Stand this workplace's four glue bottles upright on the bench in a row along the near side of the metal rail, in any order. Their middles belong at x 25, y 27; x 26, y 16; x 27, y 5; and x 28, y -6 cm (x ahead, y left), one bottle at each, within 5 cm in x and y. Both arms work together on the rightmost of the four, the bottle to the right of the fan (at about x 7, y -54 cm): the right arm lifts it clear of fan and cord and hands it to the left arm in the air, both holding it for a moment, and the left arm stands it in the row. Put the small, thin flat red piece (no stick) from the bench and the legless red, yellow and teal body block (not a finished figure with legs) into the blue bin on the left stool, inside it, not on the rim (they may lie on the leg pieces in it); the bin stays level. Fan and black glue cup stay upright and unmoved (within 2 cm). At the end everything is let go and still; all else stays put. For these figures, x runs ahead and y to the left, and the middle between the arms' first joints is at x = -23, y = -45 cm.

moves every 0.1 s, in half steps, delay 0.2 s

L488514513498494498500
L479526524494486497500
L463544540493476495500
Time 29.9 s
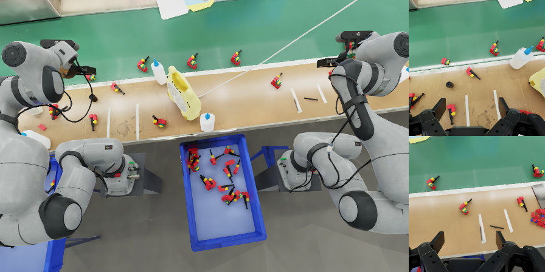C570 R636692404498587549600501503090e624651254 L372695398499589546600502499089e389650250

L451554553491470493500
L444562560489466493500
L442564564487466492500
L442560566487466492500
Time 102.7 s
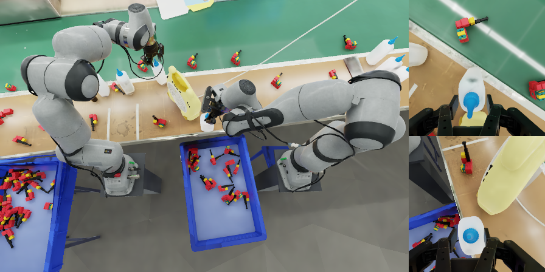C570 R505749370458591508521501598051e612624318 L434750453501600501575499566052e395633350

L499500494
L499500494
L499500494
L498500496
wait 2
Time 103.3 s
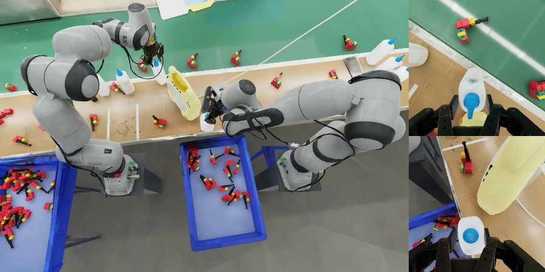C570 R505749370458591508521501598051e612624318 L434750452500600500575500566052e395633350

hold
R502498500502498498460 L500498498500500500460
R502498500502498498460 L500498498500500500460
R502498500502498498460 L500498498500500500460
R502498500502498498467 L500498498500500500463
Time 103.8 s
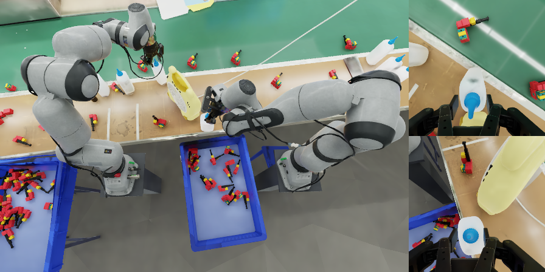C570 R505749370458591508521501598033e612624318 L434750452500600500575500566037e395633350

R502468500500498498472 L495472495500504500474
R502438500500498498472 L487448492500508500474
R502408500500500500472 L472448485500520500474
R502382504 L458452479502528500490
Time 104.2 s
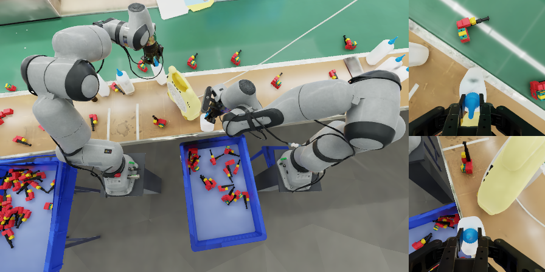C570 R505748369459591508519500598028e614624316 L434749452500600499575501566027e395633349

R505372507 L447464473502532498490
R507370505 L440478467500534498490
R509374505 L438486460500536498490
R509380507 L441488459500536496490
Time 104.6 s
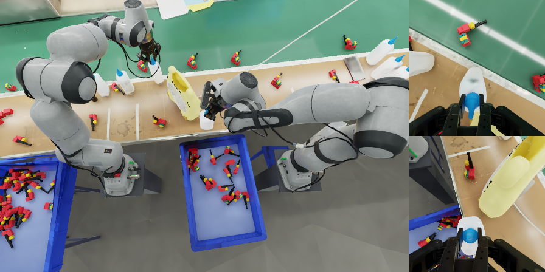C570 R504734369458590507518501598028e620623310 L428745450498600499584502554027e394631346

R507382507 L444488459500536496490
R507382509 L446486459503534494490
R507382509 L448486462503534492490
R507380509 L450486462505534493490
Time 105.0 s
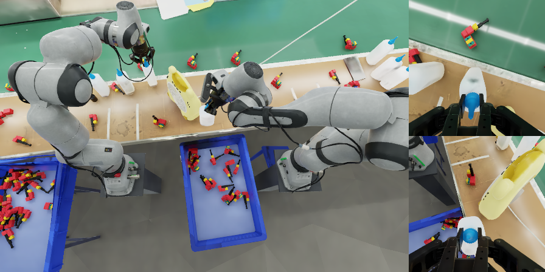C570 R504720369458590507518500598028e626624303 L419745446497600498593504538027e392629342

R507380509 L452486464505534491490
R507382509500506498490 L454488464505534491490
R507380509500506498490 L467506470505524491490
R507382509500506498490 L481522478505516491490
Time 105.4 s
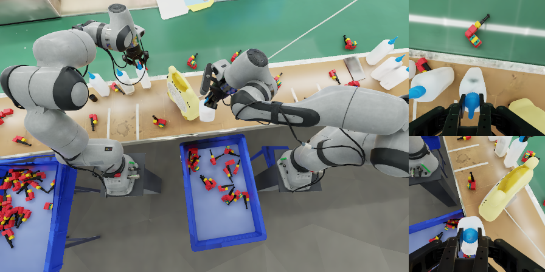C570 R504705369458590507518501598028e630624299 L411745442496600497598504520027e391627338

R509386509500506498490 L492534483505510491490
R509412509502506498490 L499528488505506491490
R509422509502506498490 L501516494505504491490
R511432509500506498490 L502504500505502491490
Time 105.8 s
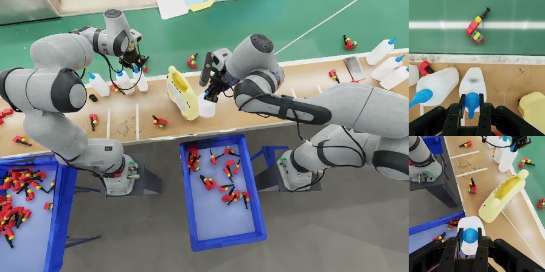C570 R504691369457590507518501598028e631625298 L408749439496600498599504513027e390627336

R511436507500506498490 L503498504505502493490
R511440509500506498490 L503496504503500492490
R511444509500506498490 L503498504503500492490
R513450510500508498490 L502498502503500492490
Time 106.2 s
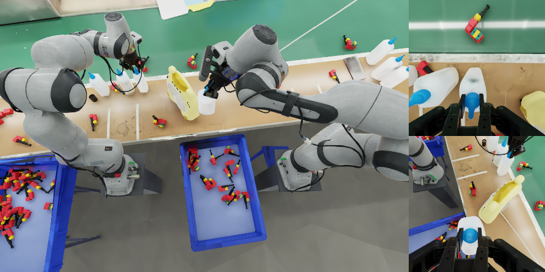C570 R503685369457590507517501598028e632625297 L408750439496600498599504512027e390627336

R513454510500508498490 L500498500503500494490
R513456510500506498490
R513456510502506498490 L502496496
R513458510502506498490 L503496494
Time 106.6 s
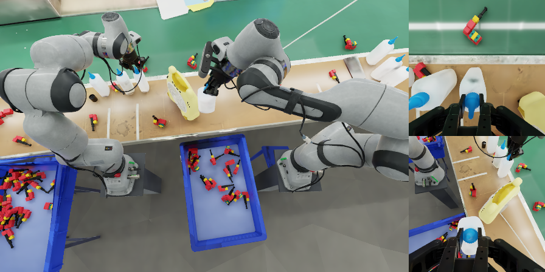C570 R503681369457590507518501598028e632625297 L408750439500600500599500513027e390626336

R513464510502506498490 L503496494
R513470508500508498490 L502496496
R513474508500508498490 L504496497
R513476510500508498490 L504496498
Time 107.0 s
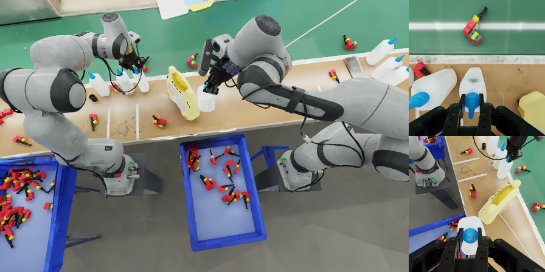C570 R503679369457590507517500598028e632625297 L408750439500600500599500513027e390626335

R513476510500506498490
R513476510500506498490
R511478507
R507484505
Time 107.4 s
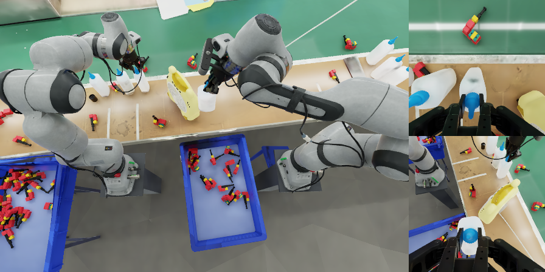C570 R504677369458590507519501598028e632625297 L408749439500600500599500512027e390626335

R504494500
hold
R500504498
R500504500
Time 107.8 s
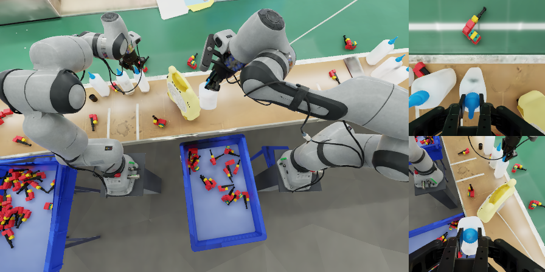C570 R505675370458590508520500598028e632625297 L408749439500600500599500512027e390626335

R500504500
R500504500
R500504500
R500504500
R500504500
R500504500
R500504500
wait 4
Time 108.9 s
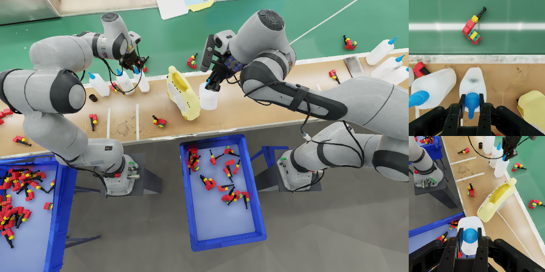C570 R505676370459591508520501598028e632625297 L408749439500600500599500512027e390626335

hold
R483492510502496500490 L498500500500500500540
R467482522502494500490 L498500500500500500540
R443478535502488500490 L500500500500500500540
R422474549500484500490 L500498500500500500540
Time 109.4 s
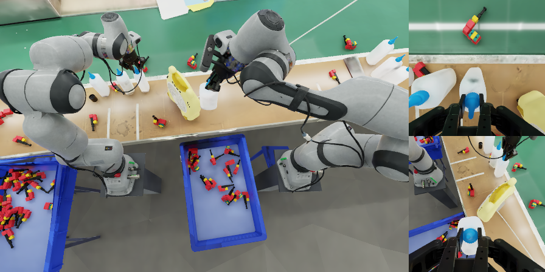C570 R505675370459591509520500598028e631625298 L408749439500600500599500512035e390626335

R408482557498482500490 L499470494500500500540
R402492561496482500490 L499440488500500500530
R420498549496486500490 L500436486500502500519
R426498544496486500490 L505422476504508498506
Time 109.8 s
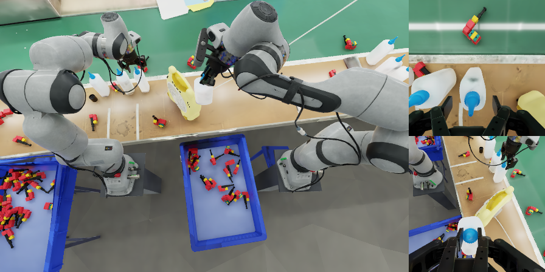C570 R497672376458590508515498599028e626624304 L408747438500600500599500513083e390626333

R433496538498486500490 L510418467507514495500
R433492536498486500490 L513414459509520493500
R448492528498488500490 L511438461507518495500
R440494533498488500490 L516442452511526493500
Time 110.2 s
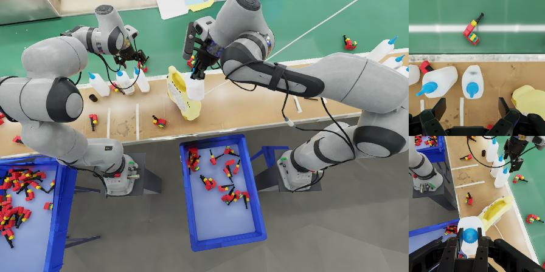C570 R489673381457590505510499599028e619623314 L409735437502600503599497510089e390624325

R433496540498486498490 L523444444515534490500
R439496535498486498490 L522460450513530492500
R428498542496484498490 L523458446517532490500
R422500547496484500490 L525456443522538487500
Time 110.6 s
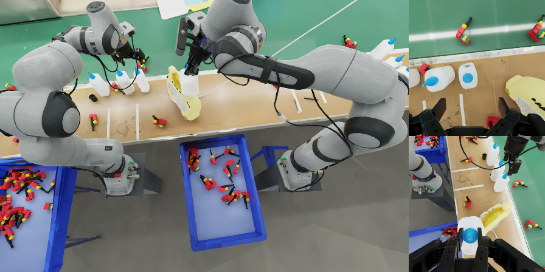C570 R483672386458590504506498600028e613624320 L412726431507599507600493497089e390623313

R411500552496482500490 L529452441526544485500
R405500555496480500490 L530448437528546483500
R423500541494484499490 L530446435528546483500
R443500525494488501490 L532446435530546482500
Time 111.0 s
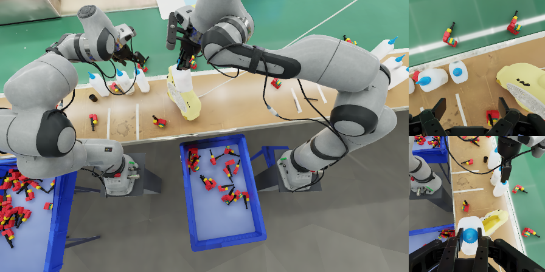C570 R474672392458591502500498600028e606626329 L417719424517598514597487478089e389624299

R462500512496492502490 L534446438530546482500
R478498501498494500490 L534448438530546482500
R485496494498494500490 L536448438530546482500
R487498492498494498490 L536448438530546482500
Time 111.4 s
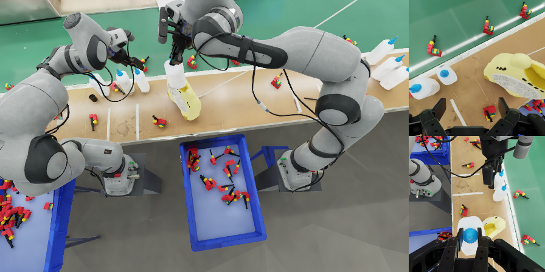C570 R469673396457590500498499600028e600629336 L422710415529593521588483455089e383627285

R486500496 L538448438528546481500
R488504503 L540448438528546481500
R489506505 L544450439529548479500
R493504505 L548452439527548479500
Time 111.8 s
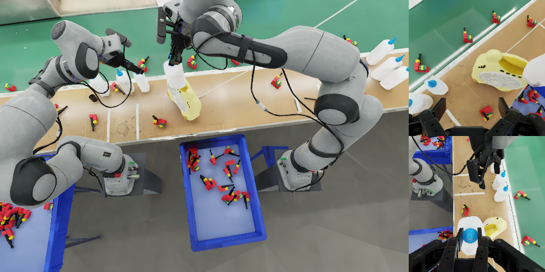C570 R468672395458591498495500600028e599630337 L427702408542587526574483435089e375633274

L553458442527548479500
L557460444526548481500
R504496497 L565466449526548481500
R504498497 L568468456526548481500
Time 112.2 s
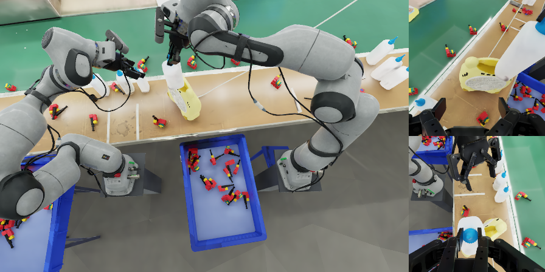C570 R467673396458591497495500600028e598631338 L434695400556579525555487418089e366638268

R504500497 L575474463527546479500
R506500499 L580478471527546479500
R506500499 L589484482524538483500
R506500499 L592490491520530486500
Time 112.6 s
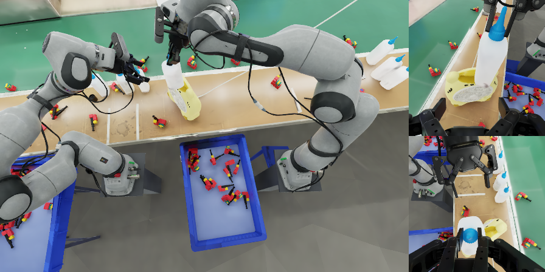C570 R467672395458591497495500600028e598631338 L445690394568571519533493406089e357640269

R506500499 L566496500513520492500
R506500499 L561502511509512495500
R506500499 L556506523506506499500
R506500499 L557506527
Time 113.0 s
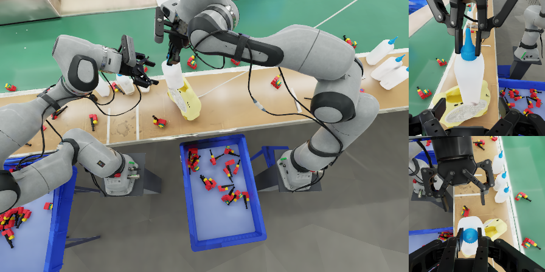C570 R467672395458591497495500600028e598631338 L456688391575565515521498402089e352640275

R506500499 L547506526
R506502499 L547504526
R506504499 L543502527
R504504500 L541500527
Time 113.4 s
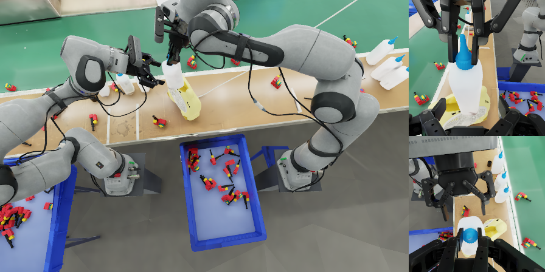C570 R467672395458591498495500600028e598631338 L462689392575564515520499402089e352637279

R504502502 L539500525
R502500502 L537502525
L536502522
L536502522
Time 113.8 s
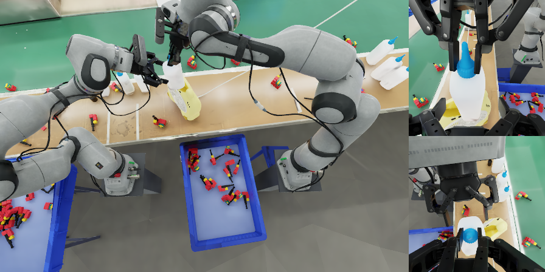C570 R468672395459591498495500600028e599631338 L465689393575564515520499402089e353635282

L536502522
L530502520
L524502519
L520502519
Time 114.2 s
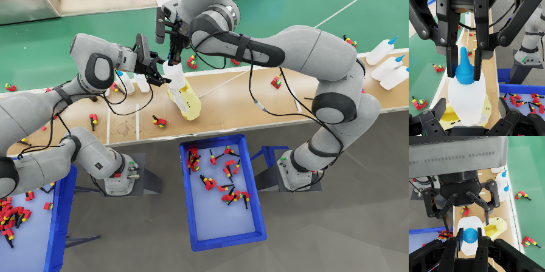C570 R468672395459591498495500600028e599631338 L468689393575564515520499402089e354634284

L516500518
L516500516
L514502514
L511502511
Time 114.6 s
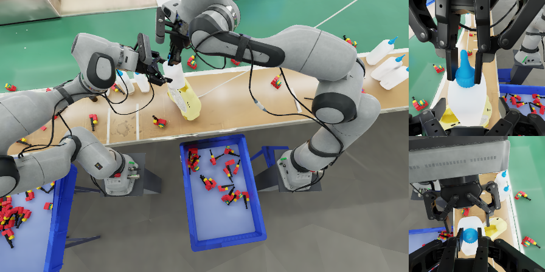C570 R468672395458591498495500600028e599630338 L469689394575564515520499402089e355633285

L507502507
hold
hold
L496498498
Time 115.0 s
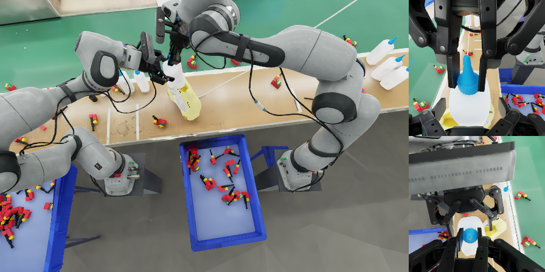C570 R468672395458591498495500600028e599630338 L471689396575565515519500402089e356632287

L497498496
L497498496
L497498496
L497498496
L497498496
L497498496
L497498496
L497498496
L497498496
L497498496
L496500498
L496502498
L496504498
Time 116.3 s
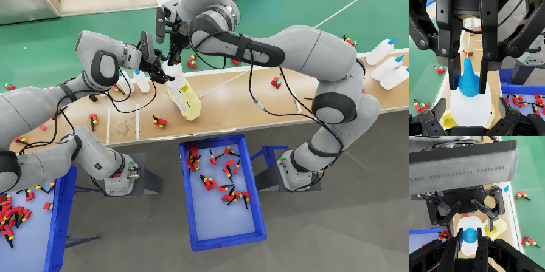C570 R468672395458591498495500600028e599630338 L471689396575564515519501402089e357632288

L496504498
L498502500
L498502500
hold
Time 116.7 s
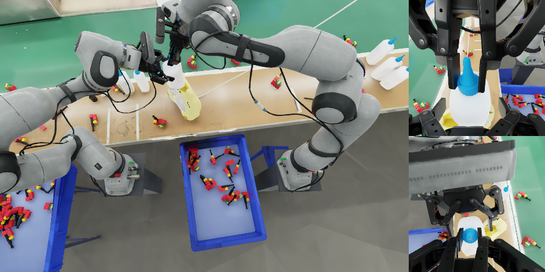C570 R467672395458591498495500600028e599630338 L471689395575564515519501402089e356632287

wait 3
L498500502500500500460
L498498502500500500460
L498498502500500500460
L498498502500500500460
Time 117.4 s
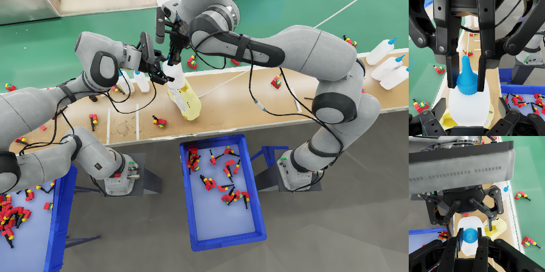C570 R468672395458591498495500600028e599630338 L471689395575564515519501402074e356632287

L500498500498500500460
L500500498498500500460
L500500498498500500460
L500498498498500500460
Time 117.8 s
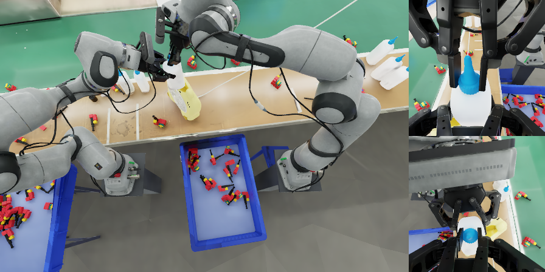C570 R467672395458591498495500600028e599630338 L470689396575564516520501402057e356632287

L500500498
hold
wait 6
R500500502500500500540
R500500502500500500540
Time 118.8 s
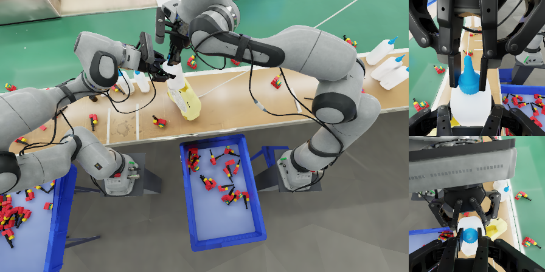C570 R467672395458591498495500600028e599630338 L470689395575564515520500402057e356632287

R500498502500500500540
R502500500500500500540 L502498504
R522482499500498500538 L501496506
R542466499500498500526 L501494506
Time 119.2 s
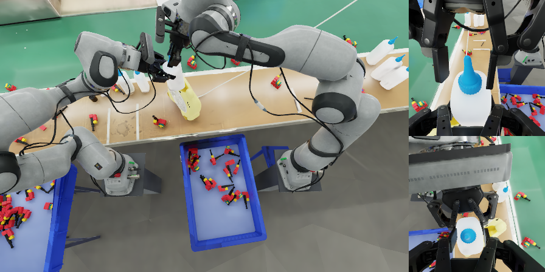C570 R467672396458591498496500600064e599630337 L470690395575565514519499402057e356632287

R570458500500498500513 L482494502
R593462497 L462494497
R581478496 L462494495
R587494494 L439496487
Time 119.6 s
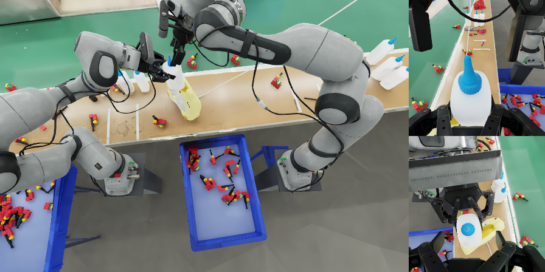C570 R473665397456590498496500600089e602629335 L469689396575564515520499402057e356633286

R593504493501498494500 L422500479506504503490
R603510494499496494500 L404504476506504503490
R613508496 L394506475506502503490
R587506494 L392508475506500503490
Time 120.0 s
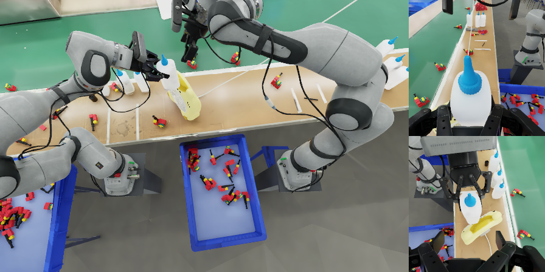C570 R484663397456590499496500600089e609626329 L461688395576564514521497402057e354636281

R558508491 L394510477508498503490
R530510487 L396512479507496505490
R516512488 L397514484507494505490
R509512491 L397516488505490505490
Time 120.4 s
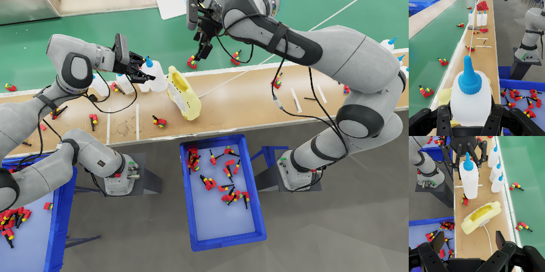C570 R494662397457590499497500600089e613624324 L445689393576563516523497403057e351642271

R509510493 L398518494505488505490
R509508495 L398520498505486505490
R508502497 L399522500505486505490
R506500497 L399522500505486505490
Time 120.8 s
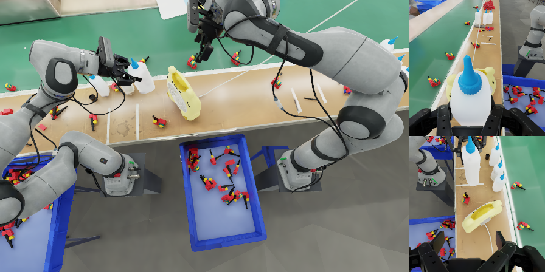C570 R494664397458591498495500600089e614624323 L431690393574563522530497405057e352648262

R502498496 L399522500505484505490e534532448
L399522502505484505490e538528452
L399522502505484507490
L399524502505484507490
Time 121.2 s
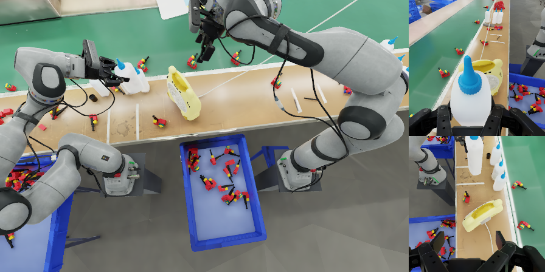C570 R495663397458591498495500600089e614624323 L416693394572563529539497408057e357652256

L401522502503484506490
L401522502503484506490
L401522502503484506490
L401522504503484506490
